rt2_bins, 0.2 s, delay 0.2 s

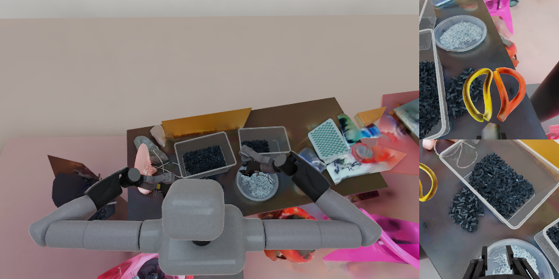R 336 -191 236, 28 52 -81, 88 -47 0, 27. L 246 141 162, -1 -66 -75, -100 4 -2, 29. Camera -102 -24 1284, 50 0 -87, -1 -100 0

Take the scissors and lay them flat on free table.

0 128 128 128 128 128 128 153 120 147 98 123 128 132 255
